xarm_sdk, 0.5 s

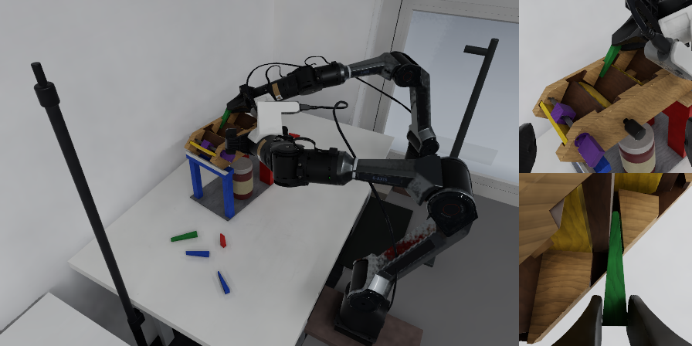R 493 17 266, 85 32 -43, 11 68 73, 14. L 336 191 323, 73 -61 -31, -67 -73 -15, 88. Camera -27 787 775, 38 -68 -63, -87 -49 0
right.set_servo_cartesian([492.9, 16.7, 266.0, 120.4, 32.4, 128.1])
right.set_gripper_position(132)
left.set_servo_cartesian([336.4, 191.0, 322.6, -154.2, -70.2, -66.9])
left.set_gripper_position(848)

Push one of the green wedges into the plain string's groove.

right.set_servo_cartesian([494.1, 18.7, 264.9, 121.0, 32.8, 127.8])
right.set_gripper_position(0)
left.set_servo_cartesian([336.3, 191.0, 322.4, -154.3, -70.1, -66.8])
